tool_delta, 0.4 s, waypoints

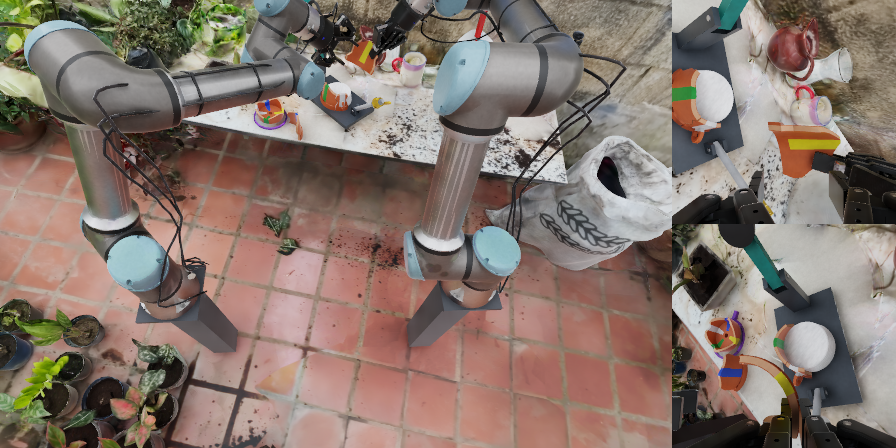R 129 711 992, -54 84 -4, 74 49 46, 9. L 46 675 947, 60 70 39, 61 -71 35, 57. Camera 947, 2 87 49, 100 -2 0

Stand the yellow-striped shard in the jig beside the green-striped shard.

R599527609467498425491 L523360472555494512473
